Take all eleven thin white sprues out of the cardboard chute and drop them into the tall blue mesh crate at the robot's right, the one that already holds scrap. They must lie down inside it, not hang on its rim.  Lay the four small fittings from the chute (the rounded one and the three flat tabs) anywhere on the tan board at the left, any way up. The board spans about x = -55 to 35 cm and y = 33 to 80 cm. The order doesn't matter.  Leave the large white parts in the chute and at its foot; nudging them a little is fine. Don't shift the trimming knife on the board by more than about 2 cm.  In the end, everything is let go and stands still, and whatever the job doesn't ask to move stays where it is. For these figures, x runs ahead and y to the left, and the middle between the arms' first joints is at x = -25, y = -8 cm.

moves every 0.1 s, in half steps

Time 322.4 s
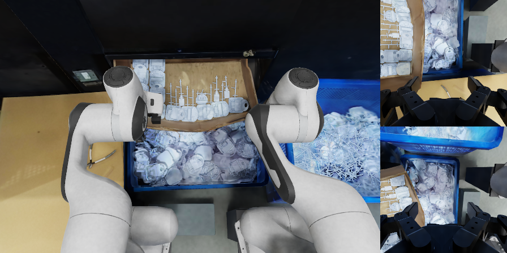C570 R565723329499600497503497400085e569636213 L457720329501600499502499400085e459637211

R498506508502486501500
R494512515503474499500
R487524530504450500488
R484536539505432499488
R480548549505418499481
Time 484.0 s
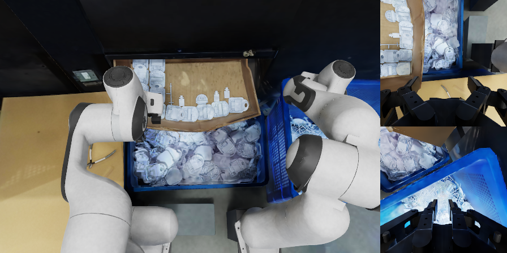C570 R615759369504599511546489588020e574632273 L457720329501600499502499400085e459637211

R316464473504464505500
R317464471502464504500
R324472472502466504500
R326478476501468503500
R330492485504470500500
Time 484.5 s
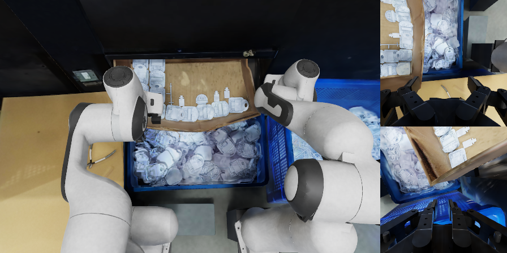C570 R581756368497599511524490597020e572630265 L457720329501600499502499400085e459637211

R332500494507474500500
R336514503510478499500
R337524513513482498500
R341536522514486499500
R341550529514488499500
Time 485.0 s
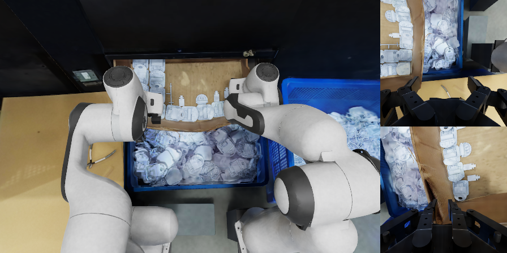C570 R549758369495599514508486599020e566630267 L457720329501600499502499400085e459637211

R341558536513488498500
R340562543512488500500
R339560549512488500500
R338558553512488500500
R336558554513488501500
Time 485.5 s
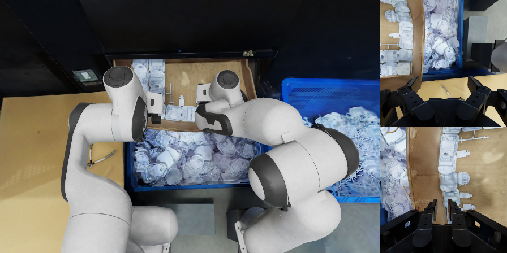C570 R520769374494598519497480598020e554635279 L457720329501600499502499400085e459637211

R336556554514488499500
R337562559514486499500
R338566562516484500500
R349578575518492501500
R359590586522502502500
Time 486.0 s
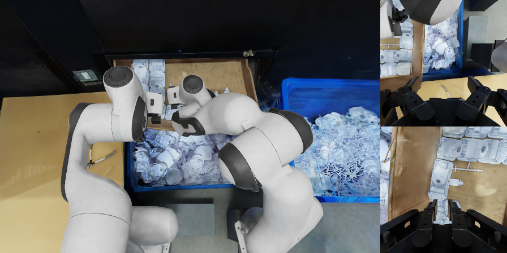C570 R491780381492596526488474596020e538647290 L457720329501600499502499400085e459637211

R380604601526516504500
R396616613528526503500
R418616614528528503500
R433612614528528503500
R446594603526524504500
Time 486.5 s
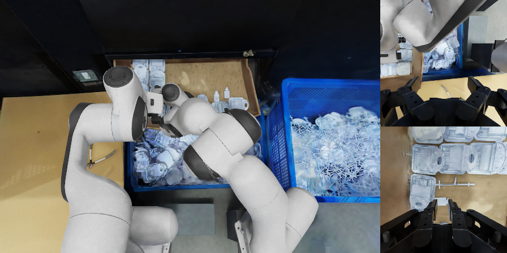C570 R476800397497592539502461592020e518669298 L457720329501600499502499400085e459637211

R455576592525522505500
R463554574520518505500
R470538559517516507500
R477520540512510507500
R485506526508508507500
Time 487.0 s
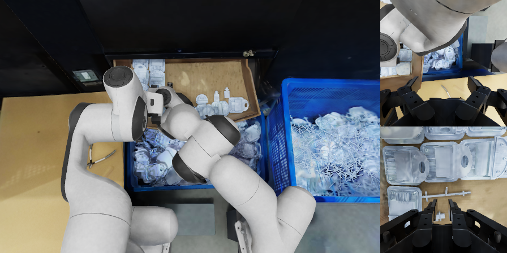C570 R472810406501588547509453588020e510684300 L457720329501600499502499400085e459637211

R490498517505506508500
R493496512505506508500
R494496510503506506500
R495498509503506506500
R494498506503504506500
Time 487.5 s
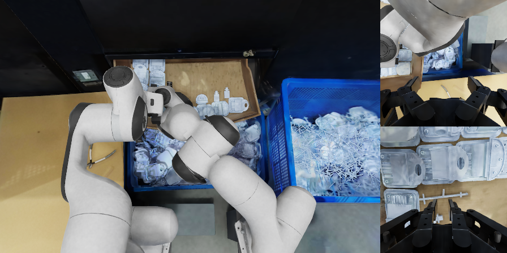C570 R471809408501588548511452587020e509685300 L457720329501600499502499400085e459637211

R497500505
R498502503
R501504503
hold
hold
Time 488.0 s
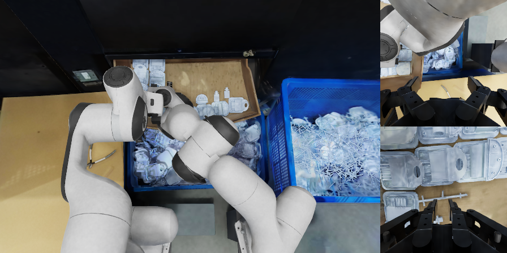C570 R471810408500587549513451586020e509686301 L457720329501600499502499400085e459637211

hold
hold
hold
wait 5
R492506502
R484512507
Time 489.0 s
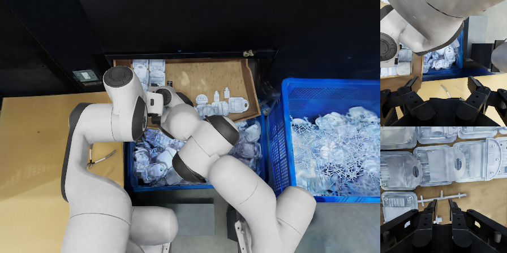C570 R471809409499587549513451586020e509687301 L457720329501600499502499400085e459637211

R480524514
R480536518
R486540520
R492538521
R496530519
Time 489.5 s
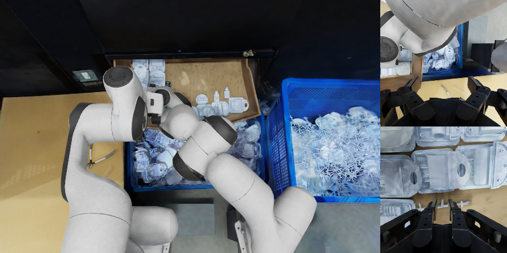C570 R468815411499587550512451586020e509693303 L457720329501600499502499400085e459637211

R496522514
R497514510
R497508505
R497504501
hold
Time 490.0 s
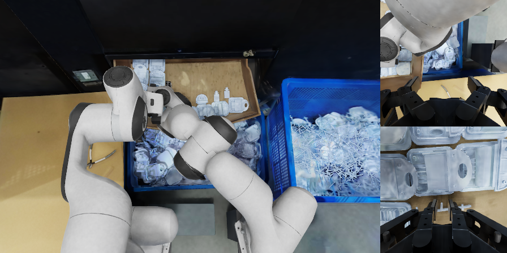C570 R468817413498586550512450586020e510696304 L457720329501600499502499400085e459637211

hold
hold
hold
R499498497
R498498499498500499480
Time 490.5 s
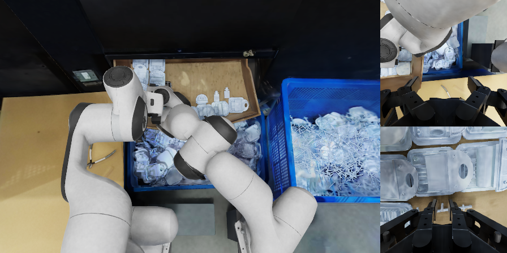C570 R468818413499587549513451586019e510696304 L457720329501600499502499400085e459637211

R500498500498500499480
R501498498498500499481
R501498498498500499495
hold
hold
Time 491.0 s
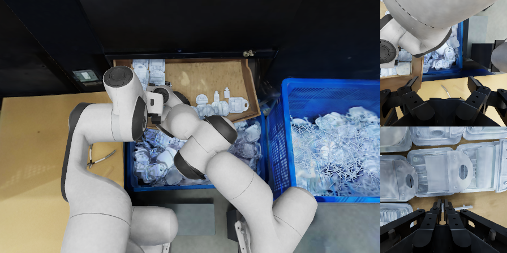C570 R467818413500587549513452587004e510696305 L457720329501600499502499400085e459637211

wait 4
R502488492
R503478488
R503458476
R503440464
R506430455
R506428447
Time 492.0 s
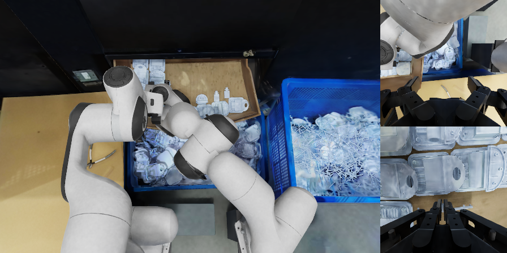C570 R467812412499587549512452587004e510691304 L457720329501600499502499400085e459637211

R508446451
R509464461
R515480471
R514490480
R514492485
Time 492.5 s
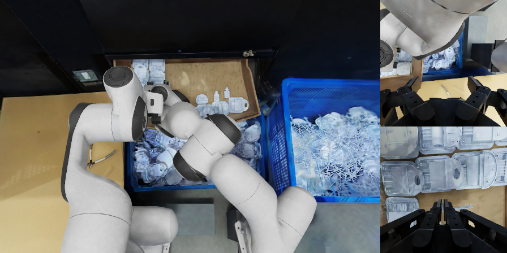C570 R467807408499588548513453587004e510685301 L457720329501600499502499400085e459637211

R511492486
R507490488
R502488492
R500490496
R500494500
